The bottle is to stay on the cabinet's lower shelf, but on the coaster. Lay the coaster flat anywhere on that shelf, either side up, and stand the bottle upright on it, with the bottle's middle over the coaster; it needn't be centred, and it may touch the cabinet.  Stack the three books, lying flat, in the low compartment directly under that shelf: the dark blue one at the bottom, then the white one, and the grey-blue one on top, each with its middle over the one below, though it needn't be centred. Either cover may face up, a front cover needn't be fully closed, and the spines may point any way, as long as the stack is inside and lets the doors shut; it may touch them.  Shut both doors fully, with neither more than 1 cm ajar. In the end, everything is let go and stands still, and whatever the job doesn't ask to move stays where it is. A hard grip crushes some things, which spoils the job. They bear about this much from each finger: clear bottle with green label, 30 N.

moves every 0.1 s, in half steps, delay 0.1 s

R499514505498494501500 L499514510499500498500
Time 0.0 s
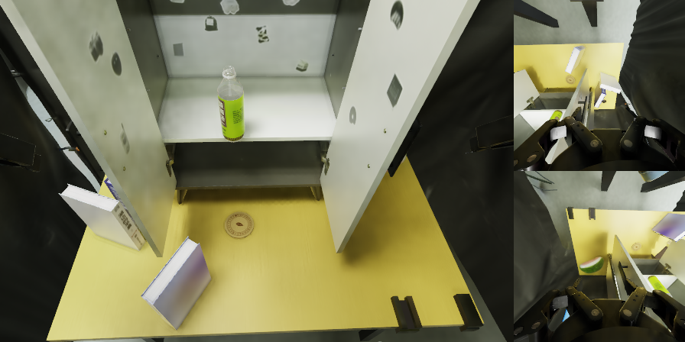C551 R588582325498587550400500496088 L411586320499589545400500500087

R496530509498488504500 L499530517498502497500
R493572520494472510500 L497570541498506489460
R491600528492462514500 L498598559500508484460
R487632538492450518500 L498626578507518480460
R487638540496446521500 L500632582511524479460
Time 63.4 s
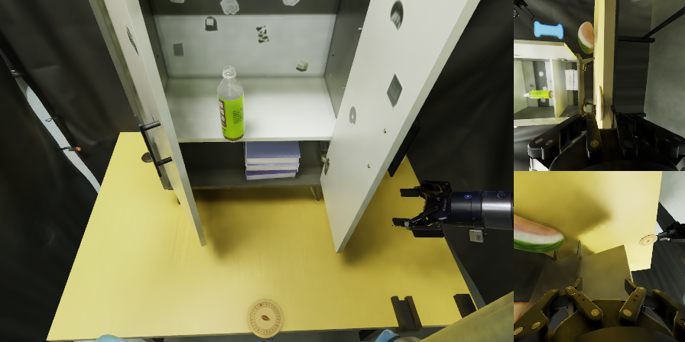C551 R583659347428557539453500412088 L508732288490509599501600491030

L498502524
L497502518
L498502513
L499500505
hold
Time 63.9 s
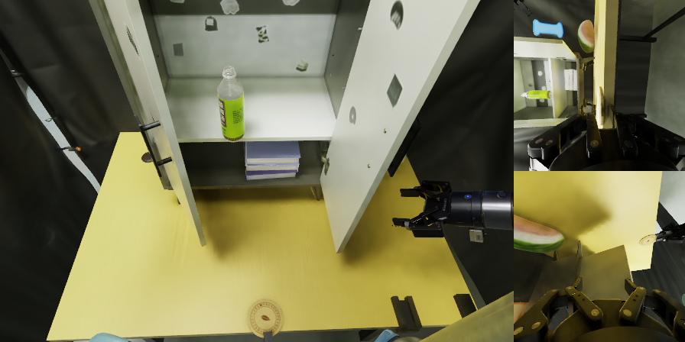C551 R583659347428557539453500412088 L508732292490509599501600491030

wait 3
L499496503
L500492504
L500488504500500500470
L501486502500500500470
L501488502500500500470
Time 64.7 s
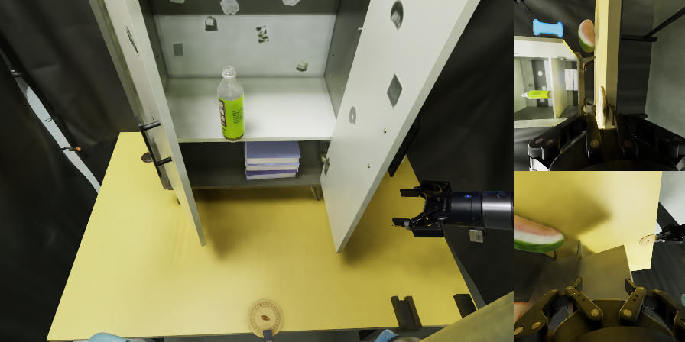C551 R583659347428557539453500412088 L508730293489509599501600491014

L501490502500500500486
L501492502500500500494
L500492500500500500494
L502482499500500500494
L502474499
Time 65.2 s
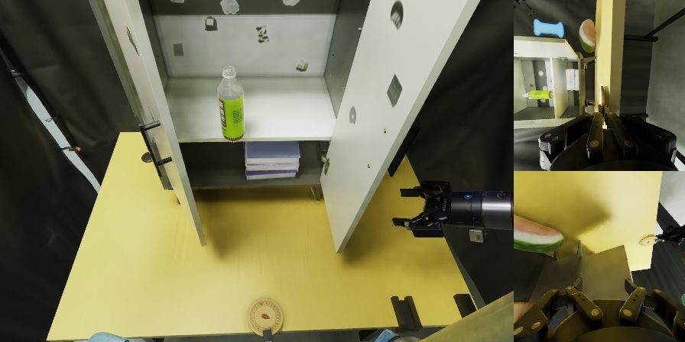C551 R583659347428557539453500412088 L508728293489508599501600492006

L502460499
L502456499
L502462499
L502474499
L500488500
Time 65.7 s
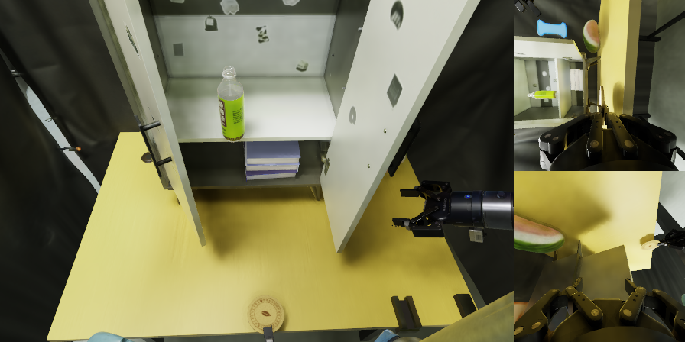C551 R583659347428557539453500412088 L508720293489508599501600492006

L502494499
hold
hold
L503488512496500500494
L505478525493500500494
L507444559484502500494
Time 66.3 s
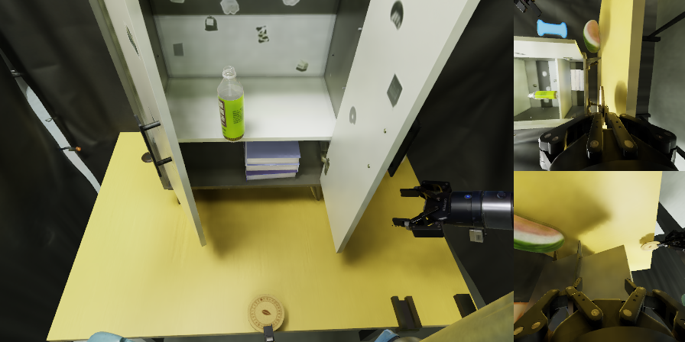C551 R583659347428557539453500412088 L508718295489511599500599489006

L510422583480504498494
L507392603478504499494
L507384603482502497494
L502374601486500496494
L499372600488498495494
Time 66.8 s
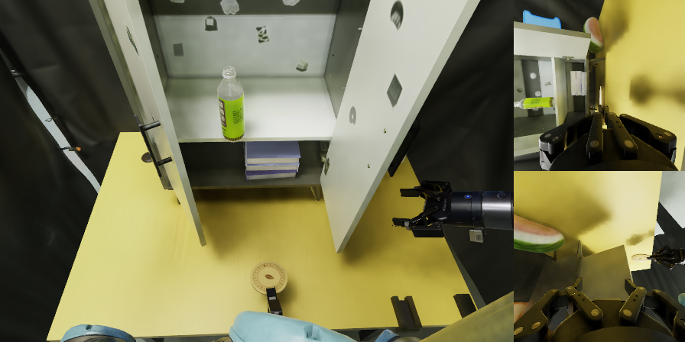C551 R583659347428557539453500412088 L510695316492525596502597475006

L497372597491498496494
L499370596492498495494
L500370593495500496494
L502368594495500496494
L505370595496504498494
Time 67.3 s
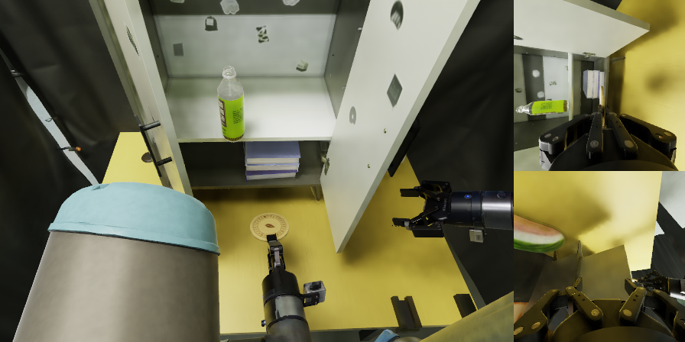C551 R583659347428557539453500412088 L510666338492531595505595469006

L508368595497506499494
L511374601498508501494
L512378607500508500494
L509404625501508502494
L506426636504508502494
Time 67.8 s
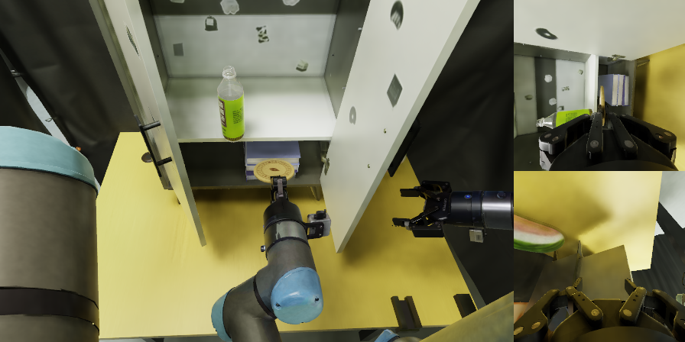C551 R583659347428557539453500412088 L512638362497532595504595468006

L501466643502504503494
L501490639502500503494
L500514621
L501520604
L498526583
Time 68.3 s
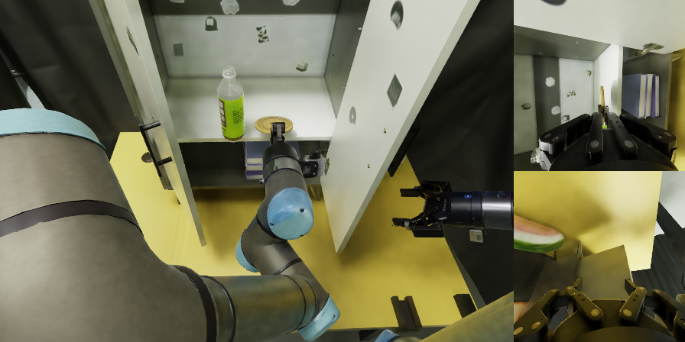C551 R583659347428557539453500412088 L512635391498531595501595469006

L497524574
L498522559
L498520552
L499520538
L500518528
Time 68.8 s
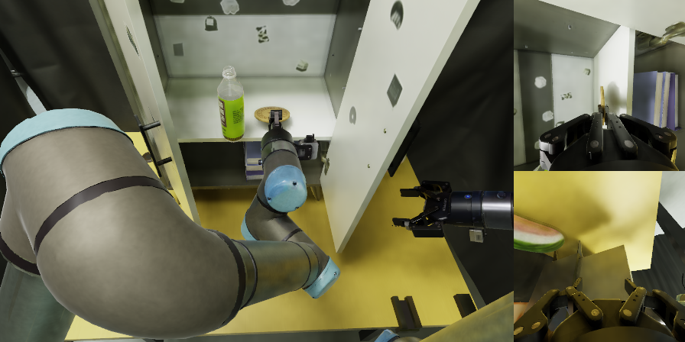C551 R583659347428557539453500412088 L511639405498531595501595469006

L501512513
L501506506
hold
hold
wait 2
L501500497500500500514
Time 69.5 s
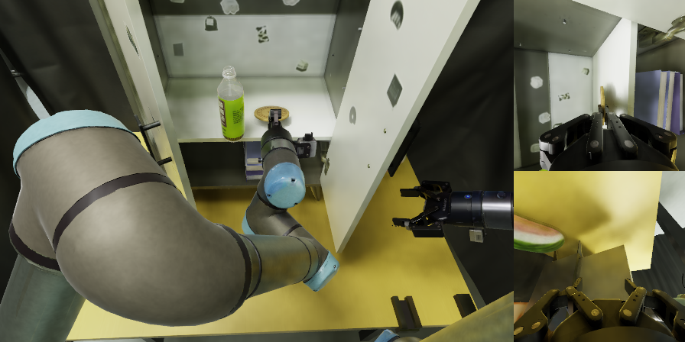C551 R583659347428557539453500412088 L511641407498531595501595469006

L499500494500500500510
L500500481500500500510
L502498471
L503496461
L501496458
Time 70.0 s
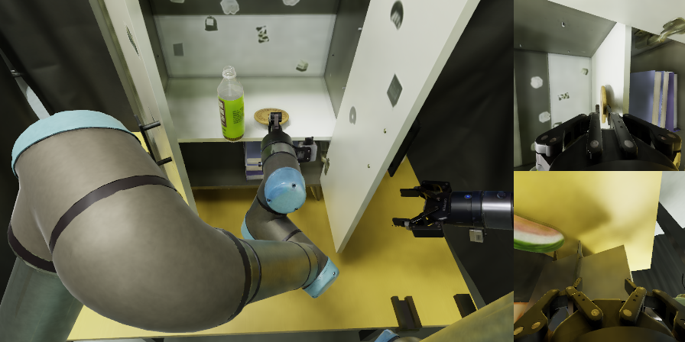C551 R583659347428557539453500412088 L511642402497531595501595469016

L503494454
L502494452
L501490451501500502500
L498486450500502504500
L488474460498504524500
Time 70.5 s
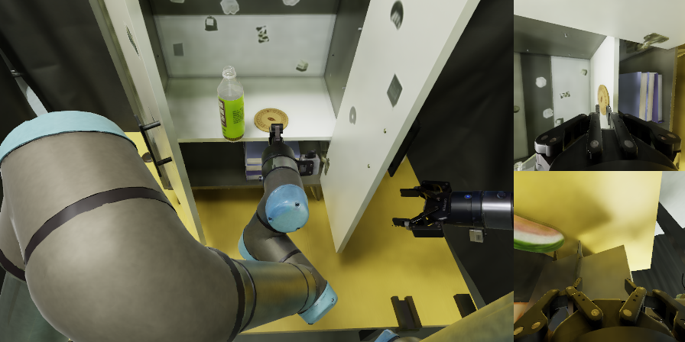C551 R583659347428557539453500412088 L511640392497531595500595469016

L478468471497508541500
L464460479495512566540
L458458481494516576540
L453456484491516582540
L454458485491518582540
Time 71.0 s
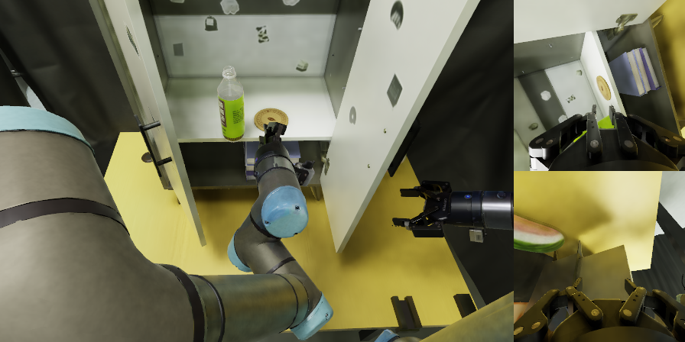C551 R583659347428557539453500412088 L504632387491532594452582468042

L454462485488518582540
L452466486486518583532
L451470485485516581520
L451472485485516581507
L459478485487516568500
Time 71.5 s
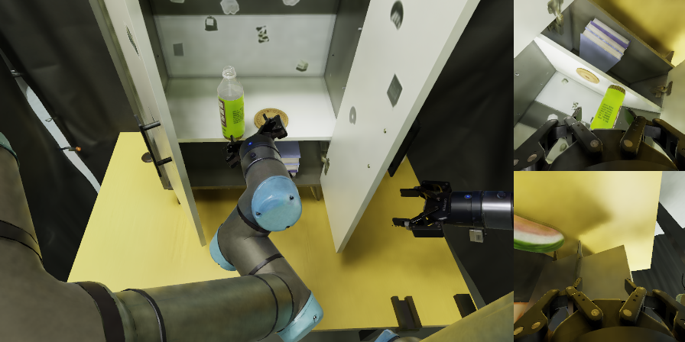C551 R583659347428557539453500412088 L494625383482534592409531471087

L465482488488512558500
L474490492490508538500
L483492494494504525500
L491496496497502511500
L496498498
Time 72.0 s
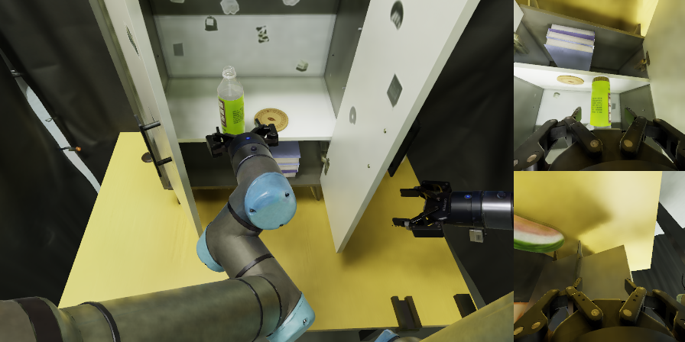C551 R583659347428557539453500412088 L488623382478534591403500477087

hold
hold
hold
L499500514
L498502532
L492506558
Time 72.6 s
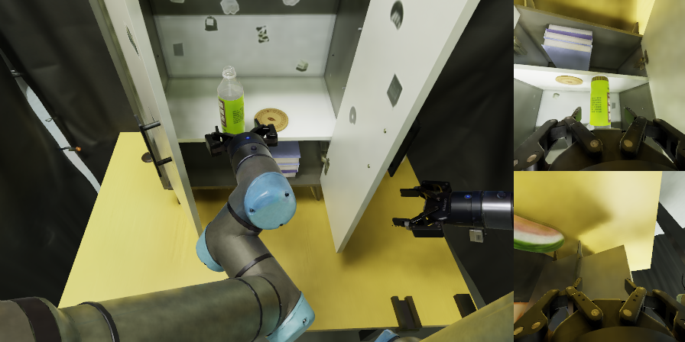C551 R583659347428557539453500412088 L488623384478534591403500477087

L489510572
L486512574
L486512566
L487508549500500500474
L489506537500500500474
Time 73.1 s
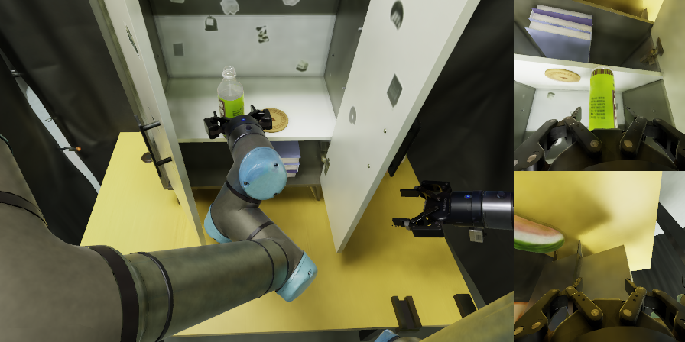C551 R583659347428557539453500412088 L485625398478534591403500476087

L494504517500500500475
L498500508500500500491
hold
L501498502
L501492502
L500488500
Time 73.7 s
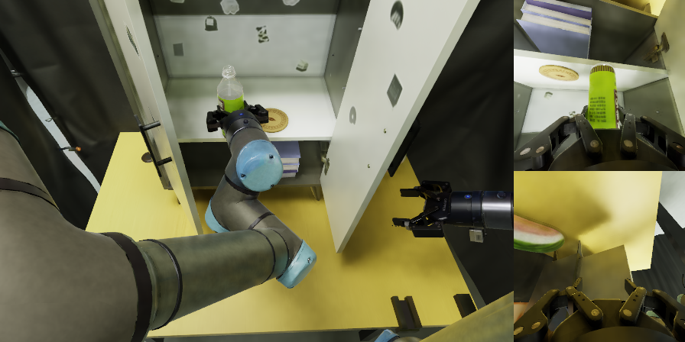C551 R583659347428557539453500412088 L485625401478534591403500476062

L500478500
L500474500
L501476502
L501482502
L500492500
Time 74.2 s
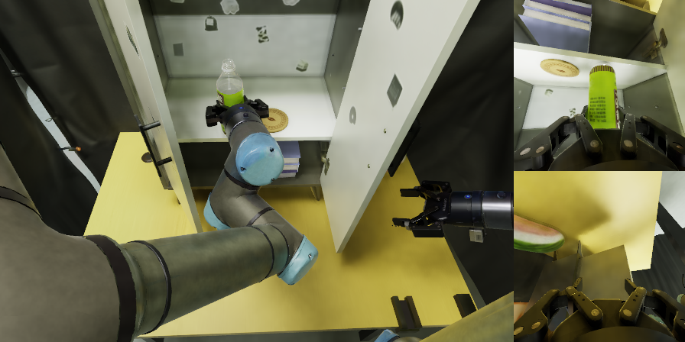C551 R583659347428557539453500412088 L485620401478534591403500476062

L500496500
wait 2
L508498505
L515498510
L535500524
L549504531
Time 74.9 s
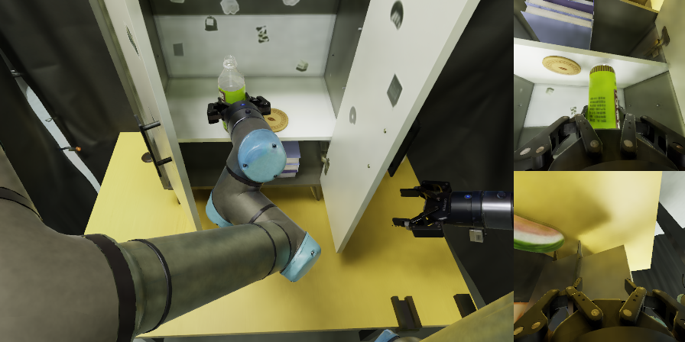C551 R583659347428557539453500412088 L487619402478534592403500477062

L561504540
L563504539
L564502541
L564502541
L560504539
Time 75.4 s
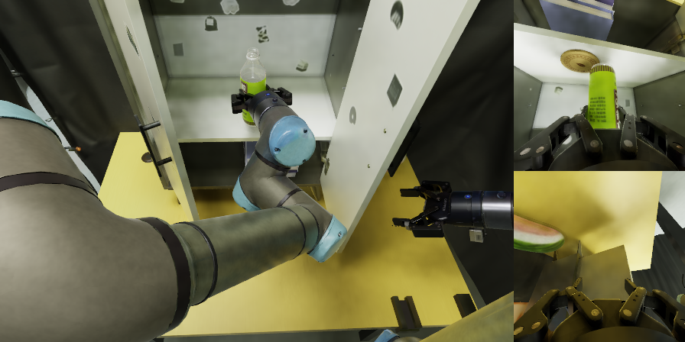C551 R583659347428557539453500412088 L501619411478534592403500477062

L556506536
L544510527
L533514520
L515518510
L508520505
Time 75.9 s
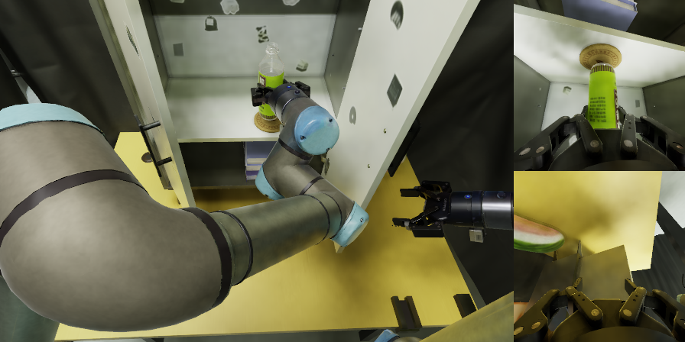C551 R583659347428557539453500412088 L510621417478534591403500477062

L501516502
L501514502
L500510500
L500508500
L500506500
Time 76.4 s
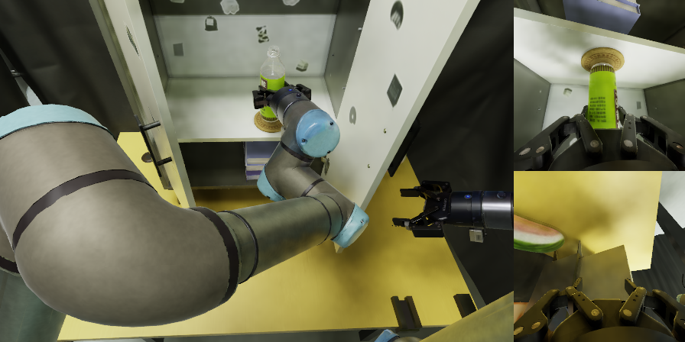C551 R583659347428557539453500412088 L510623418478534592403500477062

L500504500
L500504500
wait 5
L501500497500500500525
L501500497500500500525
L501500495500500500525
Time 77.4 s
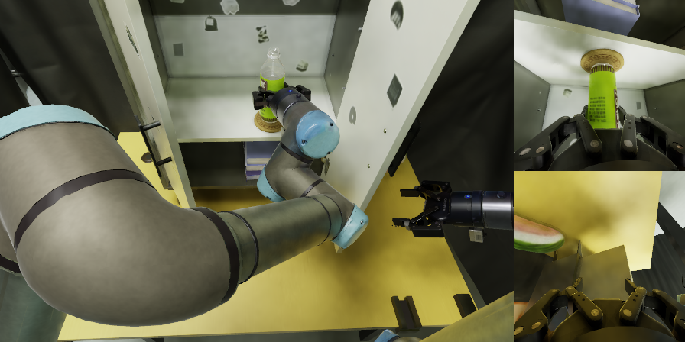C551 R583659347428557539453500412088 L510624417478534591403500476075

L501498495499500498512
L506498478
L509496464
L515492440
L520488423501502502500
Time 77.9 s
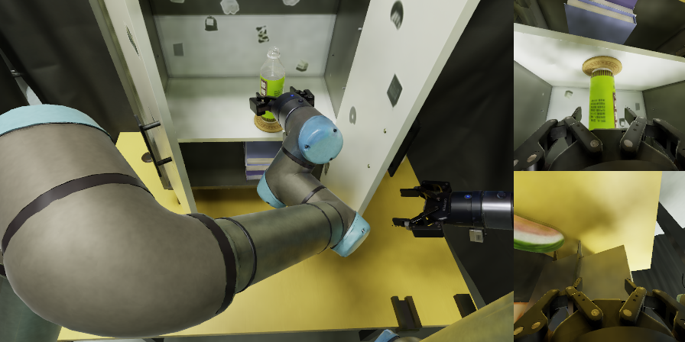C551 R583659347428557539453500412088 L512624411478535591403500476087

L517488415501500495500
L512490418502496485500
L495496424503488459500
L484502421504482440500
L471512427503476424500
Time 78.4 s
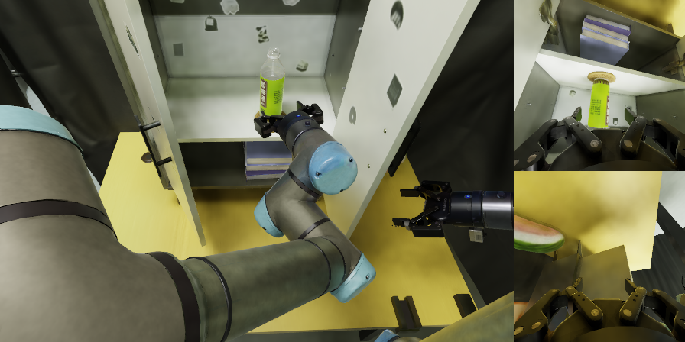C551 R583659347428557539453500412088 L513623393480537591406520471087

L467518433502472422500
L461524442502468422500
L457528444502466422500
L456532445502464422500
L456534445501462423500
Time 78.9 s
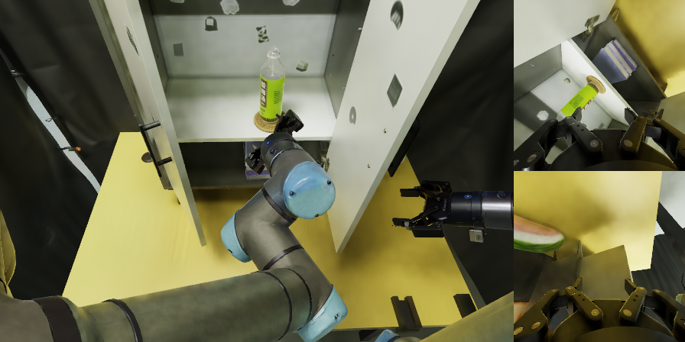C551 R583659347428557539453500412088 L504630379484547587445569453087

L457538447499460424500
L457540447497460425500
L458546446496458426500
L461546442497458428500
L463548441495454429460
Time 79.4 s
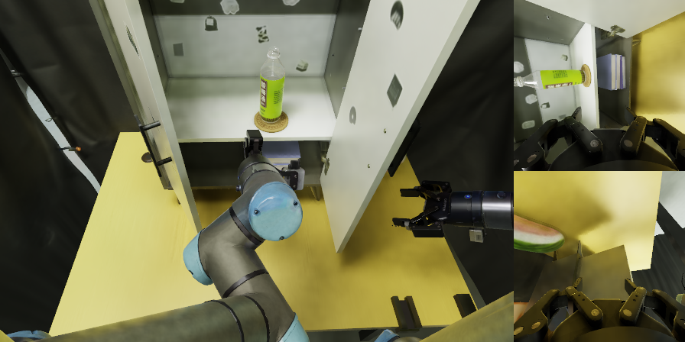C551 R583659347428557539453500412088 L494640367487558581510582443087

L464548440495454429460
L467550440490452429460
L469550439491452431460
L472550440490450432460
L472548437489448434460
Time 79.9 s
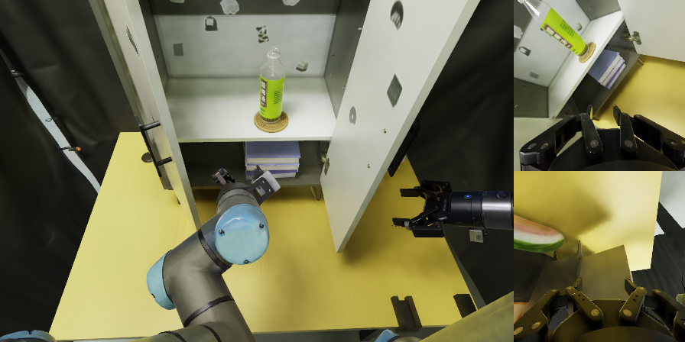C551 R583659347428557539453500412088 L486652353492568573570556455034

L475548438486446434466
L473546439486446436482
L471546443484444437492
L469542444482444439500
L468540449480442440500
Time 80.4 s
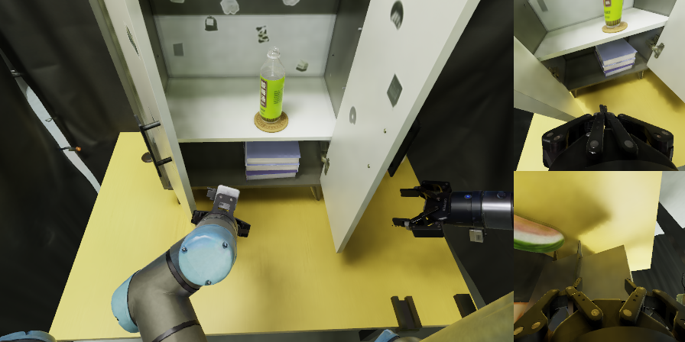C551 R583659347428557539453500412088 L480663339500579562599508490000

L466538450480440442500
L463536457475438445500
L462534460473440446500
L457530470469440448500
L454528474469440451500
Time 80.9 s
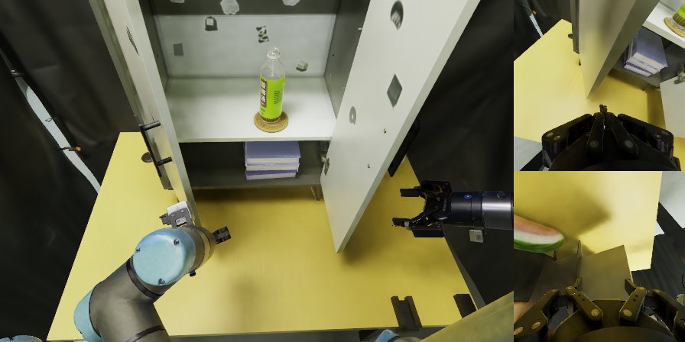C551 R583659347428557539453500412088 L471671329510588547587469539000

L450522483467438452500
L451520487467438452500
L449514500470436453500
L450510509473434451500
L453500523479434449500
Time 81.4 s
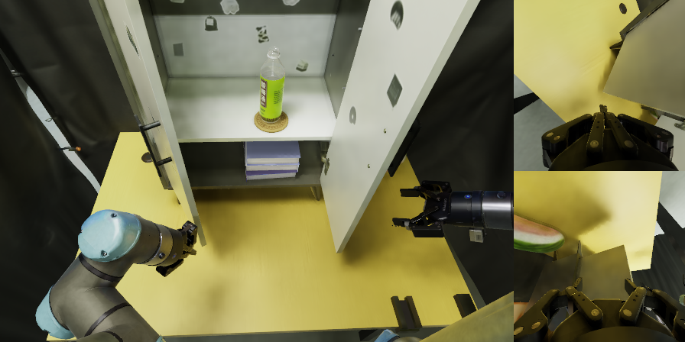C551 R583659347428557539453500412088 L460675327524591533541459582000

L456496528484434449500
L462490539486436448500
L466484545489434446500
L470476555490436443500
L471472557491438442500
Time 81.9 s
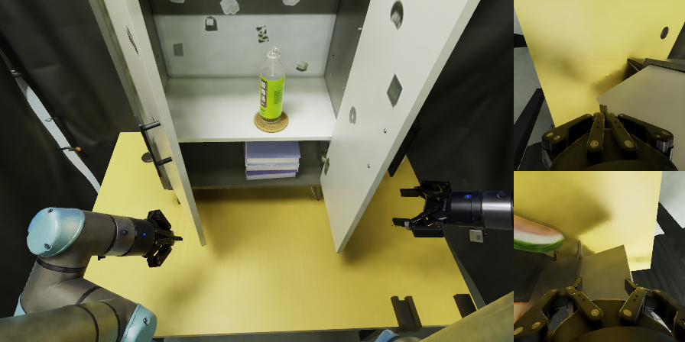C551 R583659347428557539453500412088 L451673336543580541477465591000

R482506506 L475468559490442441500
R467510510 L477466560490446441500
R434520518498500501460 L483466554492456447500
R416524522498500501460 L486468548493466453500
R423522520500500500460 L492478530497478467500
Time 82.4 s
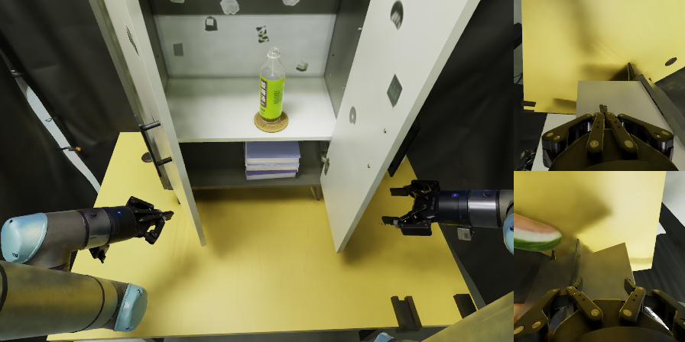C551 R574662350428557539453500412069 L446666349555562556434492574000

R449514512500500500460 L496484521497486476500
R480506505500500500460 L500494507498494489500
R489502502500500500460 L499496505
R498500501500500500472
R497500499500500500488
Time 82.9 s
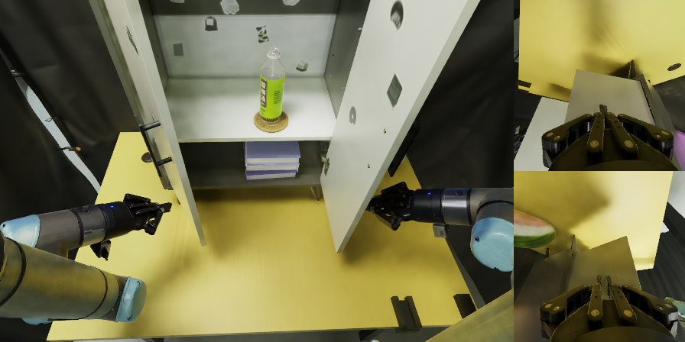C551 R567664352428558539453500412004 L446664351558557558429500570000

R500500500
hold
hold
R493500500
R484500500
R473500497
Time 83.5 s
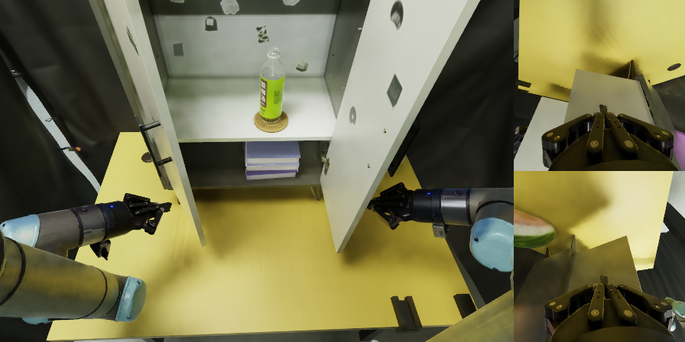C551 R566664352428558539453500412000 L446664351558557558429500570000

R468500498
R468500498
R469500499500502500500
R472498500500506500500
R472498500501508502500
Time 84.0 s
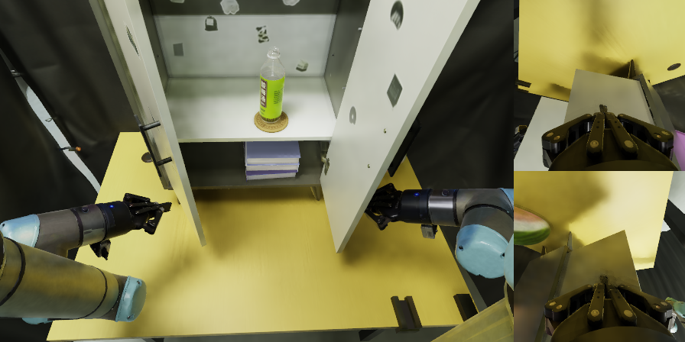C551 R560664352429558540451500413000 L446664351558557558429500570000

R469498502501510502500
R467500503500510500500
R464502505498512501500
R464504505498512501500
R460502507498512501500 L507500503
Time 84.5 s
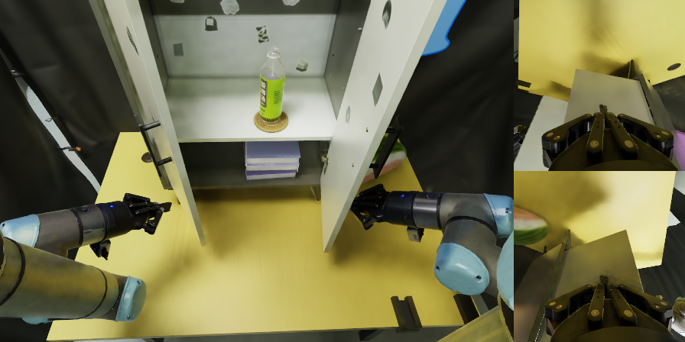C551 R552664353432557546444500417000 L446664351558557558429500570000

R458500508500512500500 L514500508
R456500512500514500500 L524500514
R454502513500516500500 L527500514
R451502520498518501500 L530502515500498500500
R450504522498518501500 L528502516500496500500
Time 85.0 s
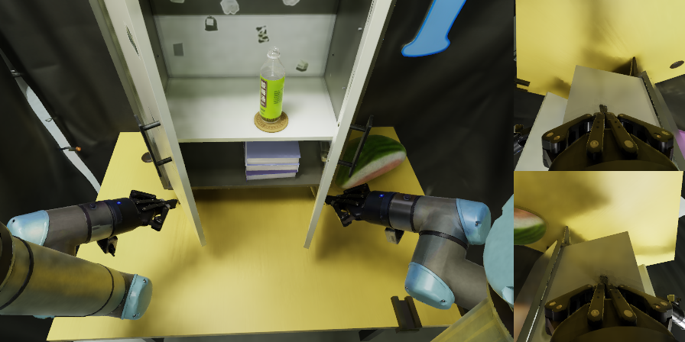C551 R543663356438557554435501424000 L450663354558557559429500570000

R447504532498522501500 L534504522500490500500
R444502538500524500500 L537502527498486501500
R438500553500528500500 L548502541498478501500
R438500560500530500500 L553502554500474500500
R442500574500532500500 L560500574502466499500
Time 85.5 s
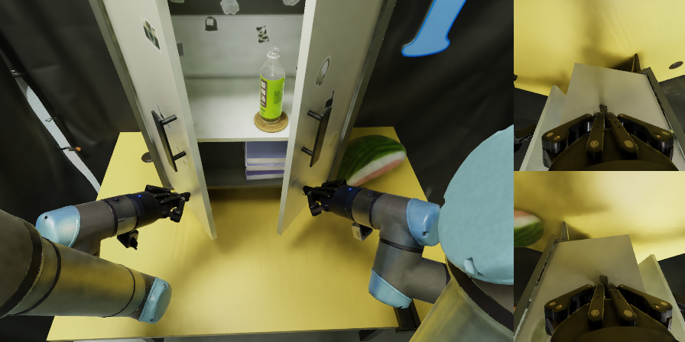C551 R529663366450557565421500439000 L460663362549557566420500560000

R447502583500534500500 L557502585500464500500
R461502583500534500500 L546502589500462500500
R469502577500532500500 L534504589498464501500
R484502563498528501500 L519504575500468500500
R489500556500522500500 L512502563500474500500
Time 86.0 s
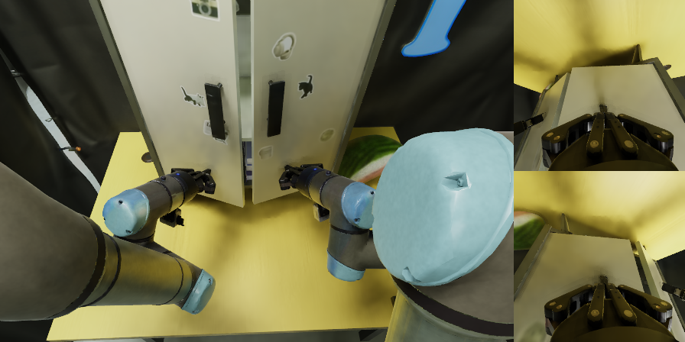C551 R521664383468557575408501461000 L469663382529557577406500535000

R496502537500516500500 L503504540500484500500
R496502525500510500500 L502504527498490501500
R497502511 L502504511
R499502505 L500504504
L502504499
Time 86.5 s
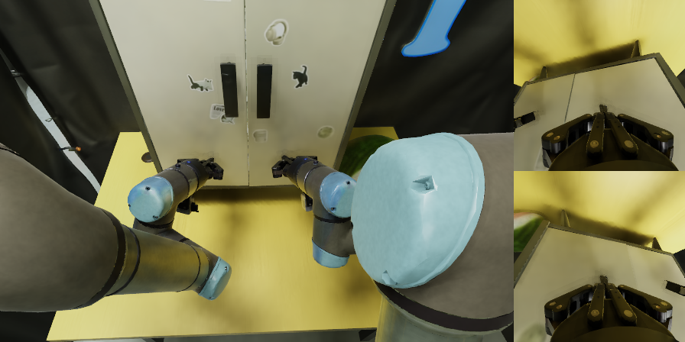C551 R520664389474557578405500468000 L469663387522557579404500527000

L502504499
L502504499
L500504500
hold
hold
hold
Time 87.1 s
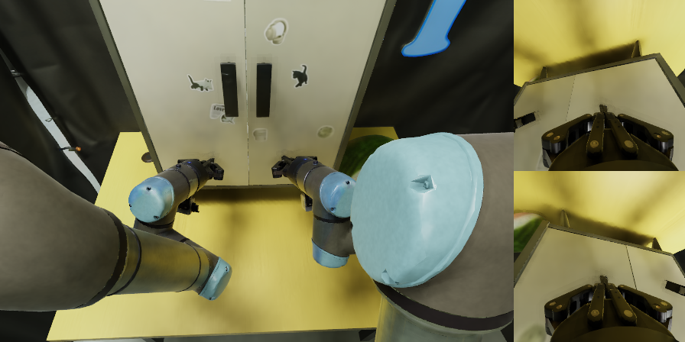C551 R520664389474558578405500468000 L469664387522557579404500527000

hold
R505496485 L495498484
R510494471 L492494467
R522484431500500500540 L482484430500500500540
R532478404500500500540 L476476405502500499540
R536474395500500500540 L473476395502500499540
R531476407503500501540 L476478405500500500540
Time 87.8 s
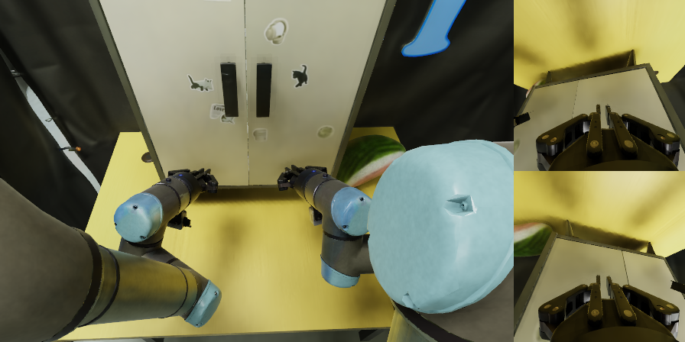C551 R525661373474558577405500468028 L465661372522557579404500527026

R521482434503500501540 L482484434500500500540
R513488455502500499540 L487488454500500500540
R506494483500500500534 L493496481500500500536
R502498492500500500522 L498496492500500500522
R502500499500500500509 L500498500500500500510
